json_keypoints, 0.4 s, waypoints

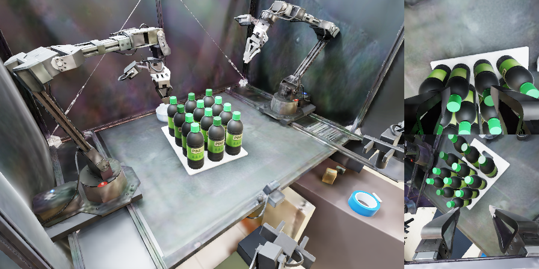R 46 -182 346, 9 57 -82, 52 -73 -44, 56. L 75 188 264, -1 -1 -100, 95 -32 0, 56. Camera -570 479 604, 66 -47 -59, -58 -82 0
{"right": {"points": [34.6, -249.9, 444.6, 26.0, -154.1, 363.2, 65.9, -209.7, 329.4]}, "left": {"points": [76.1, 189.1, 384.3, 111.6, 175.7, 264.3, 39.4, 199.8, 264.4]}}

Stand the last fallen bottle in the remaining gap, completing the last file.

{"right": {"points": [34.7, -249.9, 444.6, 26.2, -154.2, 363.2, 66.1, -209.6, 329.5]}, "left": {"points": [75.2, 189.0, 381.3, 110.5, 177.1, 261.0, 38.2, 201.7, 261.6]}}
